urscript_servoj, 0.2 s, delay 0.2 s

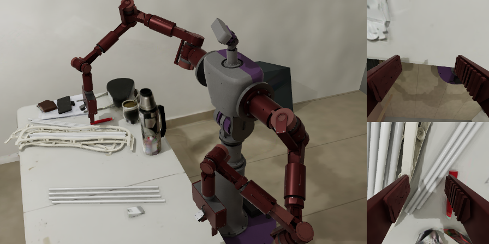R joints 26 41 -44 -78 108 65 26, 519 -556 81, 4 -3 -100, -10 -99 3, 42. L joints 32 45 -46 -118 -78 117 -61, 366 405 129, -7 -3 -100, 0 -100 2, 66. Base. Head -20 54. Camera 922 1255 1279, -39 -73 -56, -88 47 0
servoj([0.4624, 0.7149, -0.7735, -1.3595, 1.8841, 1.1339, 0.4568]) # right
rq_move(139) # right
servoj([0.5522, 0.7856, -0.7948, -2.0614, -1.3696, 2.0379, -1.0688]) # left
rq_move(72) # left
set_base([0.000, 0.000, 0.0000])
set_head([-0.3410, 0.9421])

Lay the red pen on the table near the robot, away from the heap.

servoj([0.4991, 0.5484, -0.8174, -1.4179, 1.8691, 1.1475, 0.3052]) # right
rq_move(137) # right
set_base([0.000, 0.000, -0.0058])
set_head([-0.3398, 0.9413])
